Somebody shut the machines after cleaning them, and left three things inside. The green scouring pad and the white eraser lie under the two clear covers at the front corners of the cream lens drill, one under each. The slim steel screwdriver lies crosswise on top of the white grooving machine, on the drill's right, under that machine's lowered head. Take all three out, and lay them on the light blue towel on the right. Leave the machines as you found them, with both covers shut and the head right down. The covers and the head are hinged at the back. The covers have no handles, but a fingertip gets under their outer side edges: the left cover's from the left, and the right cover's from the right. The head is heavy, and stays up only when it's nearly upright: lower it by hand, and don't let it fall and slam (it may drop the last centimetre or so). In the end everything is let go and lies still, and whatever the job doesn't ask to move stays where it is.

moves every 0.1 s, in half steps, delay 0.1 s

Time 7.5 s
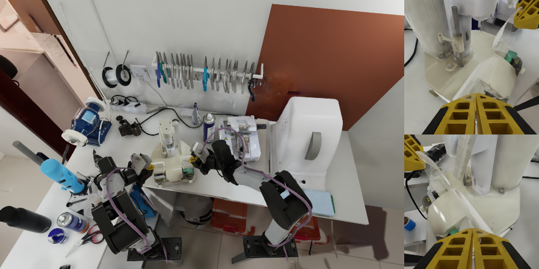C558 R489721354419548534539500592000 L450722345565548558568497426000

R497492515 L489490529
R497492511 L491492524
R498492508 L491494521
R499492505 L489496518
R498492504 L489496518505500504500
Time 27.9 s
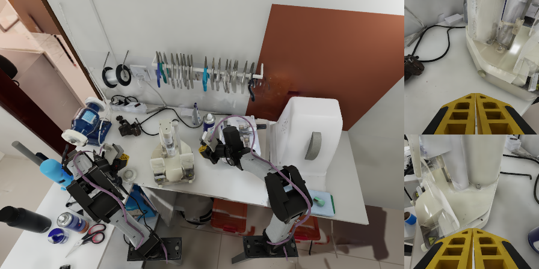C558 R496719365419550530536502593000 L422720355566547559567499426000

R440508511505508501500
R451506498505508501500
R473506485504508502500
R484508472504506502500
R488512451
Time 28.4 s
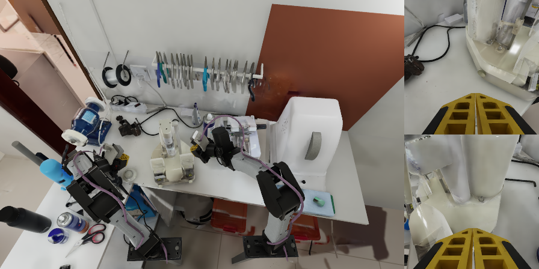C558 R490720364420550534539501592000 L422720355566547559567499426000

R488510438500502500500
R488512438498502497500
R488512442498504492500
R499516457497510490500
R509524467495514487500
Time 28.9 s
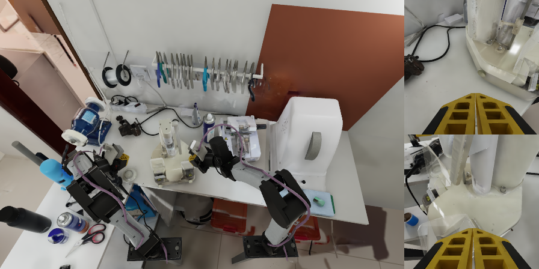C558 R488721352422553532538501592000 L422720355566547559567499426000

R511532471493516483500
R511540471492516482500
R510548473491516480500
R511554475492518477500
R512554484494516481500
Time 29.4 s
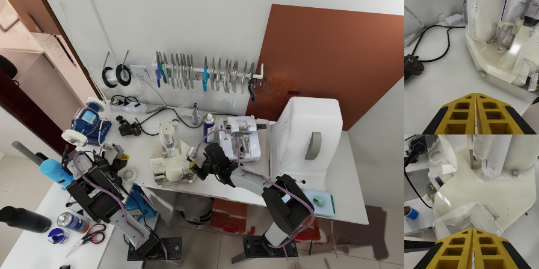C558 R489726346430563533544501590000 L422720355566547559567499426000

R512554489495514482500
R511552496495512487500
R508550498497510490500
R505550497495508491500
R503546498496508493500
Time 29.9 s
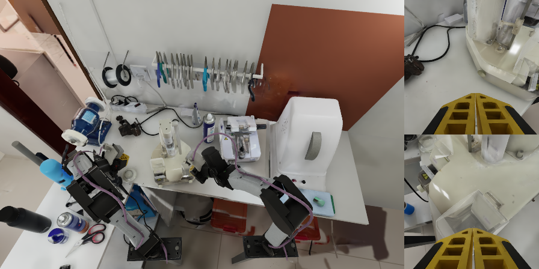C558 R490731345435568535547500588000 L422720355566547559567499426000

R502534499498506497500
R500528500501506497500
R500524500
R498524501
R498522501
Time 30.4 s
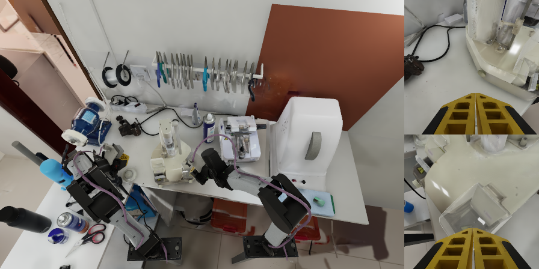C558 R491733345437569535549500587000 L422720355566547559567499426000

R498518501
R499510503
R498500504
R498498504
hold
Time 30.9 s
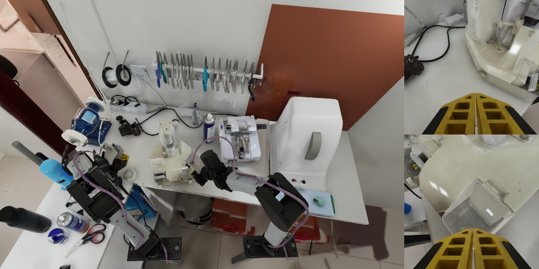C558 R491735345438569537550499586000 L422720355566547559567499426000

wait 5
R505488493
R506474487
R500462479499492494500
R490450474501486490500
R469444474507476484500
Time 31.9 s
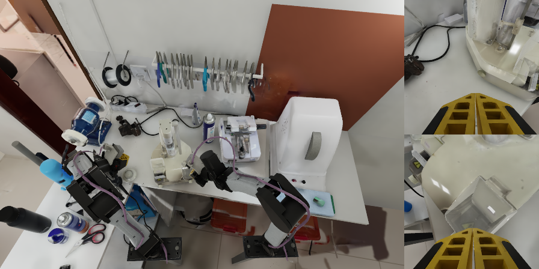C558 R491735342439572534549500587000 L422720355566547559567499426000

R455442477511468480500
R449450476511464475500
R453464474510462469500
R459486473508460466500
R464498472506460462500
